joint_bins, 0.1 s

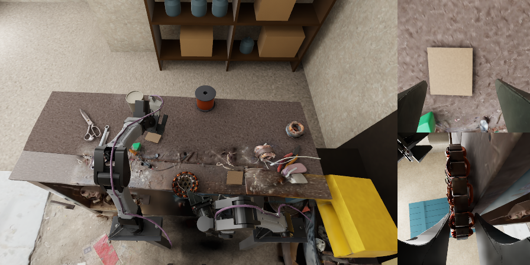R joints 91 135 36 80 69 106, 142 81 15, 93 35 -11, -10 -6 -99, 30. L joints -3 106 77 -22 7 13, 464 269 101, 62 -17 -76, -31 -95 -4, 87. Camera -141 23 995, 54 2 -84, 1 -100 -2

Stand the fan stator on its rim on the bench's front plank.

123 117 120 120 114 130 0 132 130 123 140 132 130 255
